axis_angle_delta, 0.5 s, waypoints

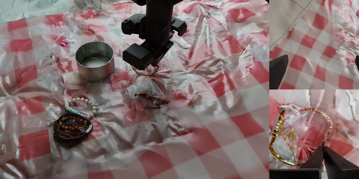R 435 -313 26, 0 0 -100, 18 -98 0, 1. L 353 309 293, 78 1 -63, 1 -100 0, 86. Camera 125 16 465, 48 -41 -78, -64 -76 0

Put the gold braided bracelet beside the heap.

right position: 0.0 0.1 -1.0; rotation: 0.46 0.55 -0.70 0.2; gripper: 0.0
left position: 0.0 0.0 0.0
